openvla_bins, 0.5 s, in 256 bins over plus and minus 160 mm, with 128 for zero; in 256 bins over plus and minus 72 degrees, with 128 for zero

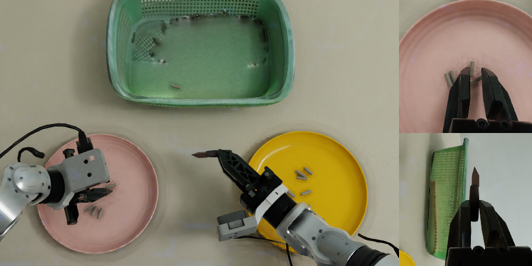R 36 36 855, -70 -66 26, -1 -36 -93, 11. L -152 86 915, 59 7 80, 30 91 -30, 14. Camera 927, 0 -30 -95

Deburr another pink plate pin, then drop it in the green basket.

128 128 128 128 128 128 0 127 131 137 128 128 128 45
